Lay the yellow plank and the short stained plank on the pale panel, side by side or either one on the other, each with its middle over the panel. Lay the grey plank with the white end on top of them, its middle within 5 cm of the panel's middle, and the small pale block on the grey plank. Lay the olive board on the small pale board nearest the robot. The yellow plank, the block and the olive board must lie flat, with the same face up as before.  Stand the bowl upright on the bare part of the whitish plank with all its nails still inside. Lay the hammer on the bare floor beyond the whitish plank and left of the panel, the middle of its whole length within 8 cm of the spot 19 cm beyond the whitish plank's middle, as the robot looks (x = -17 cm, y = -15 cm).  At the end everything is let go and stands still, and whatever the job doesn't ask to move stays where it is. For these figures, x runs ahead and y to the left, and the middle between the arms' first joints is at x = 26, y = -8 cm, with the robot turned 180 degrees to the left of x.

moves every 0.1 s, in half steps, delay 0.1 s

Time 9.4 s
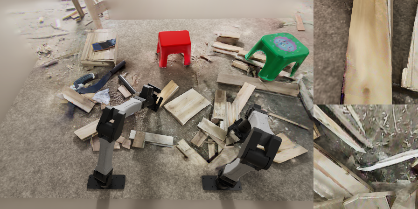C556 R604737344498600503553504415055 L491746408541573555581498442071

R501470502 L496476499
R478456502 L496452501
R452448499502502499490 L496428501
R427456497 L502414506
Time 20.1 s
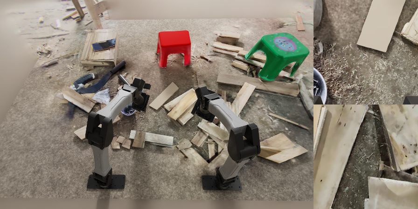C556 R564727373520593532585500448075 L472726385525593529593486466031

R554498562510464476500 L399454503495486497500
R553500558508464475500 L399454509499488496500
R555502556507464473500 L401452517501488498500
R552504554505466474500 L403450518503490497500
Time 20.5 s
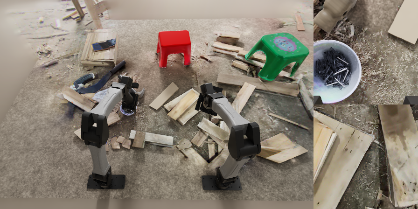C556 R571726384521587544592498460075 L457726383521595522596483479031

R554508554505466474500 L403454518503490497500
R555510556505464474500 L401462517499490498500
R551512550504466476500 L405468516498492501500
R551516550502462477500 L415476517498494501500
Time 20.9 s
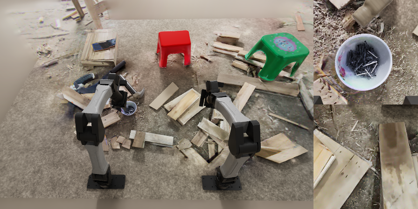C556 R580725394523580555596491473075 L443723384520596520598482489031

R550520555502460477500 L425480512498496501500
R539522543501464479500 L441480510502498499500
R534522540499464480500 L459478509
R530520540499466482500 L475474507506502498500
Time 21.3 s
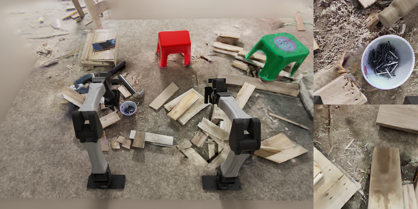C556 R589724404523573564597483485075 L434723385518597517598482495031

R527522538500468484500 L481474507506504498500
R524520533498472486500 L481476507506504498500
R512516522497478490500 L481478507506504500500
R508514521497480490500 L481478505504504501500
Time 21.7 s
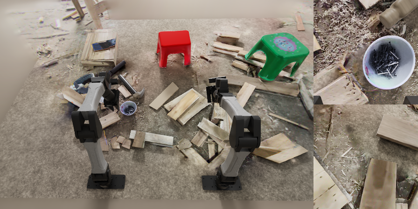C556 R594726409520570568597476496075 L433722386519597517598482495031

R507510525500482492500 L483482505
R509512525500484492500 L489488505
R511510524500486494500 L496494501
R511508524500486494500
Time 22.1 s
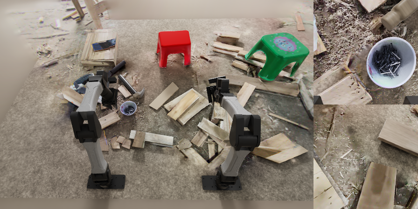C556 R595727411518569570596473501075 L431720387519596519598482493031

R509506526502488493500
R507504527502488493500
R504504522501488496500
R503502518501490496500
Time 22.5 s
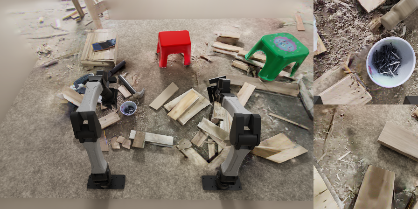C556 R597728413517568572596471505075 L431720386519596519598482493031

R501500518501492498500
R498500517499494498500
R498502515
R500502515
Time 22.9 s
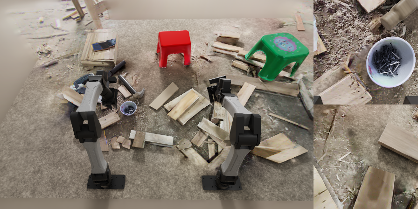C556 R597727414516567572596471506075 L431720386519596519598482493031

R499500511
R500498506
R501496504
hold
